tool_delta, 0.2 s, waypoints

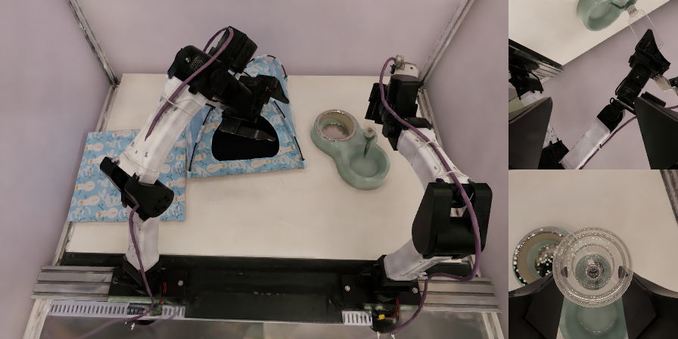R 356 749 629, 18 51 84, 97 3 -23, 54. L 39 612 489, 49 84 22, 34 -42 84, 88. Camera 945, -1 87 50, 100 1 0

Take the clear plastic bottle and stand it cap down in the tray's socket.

R506502505501499497488 L500500500500500500501
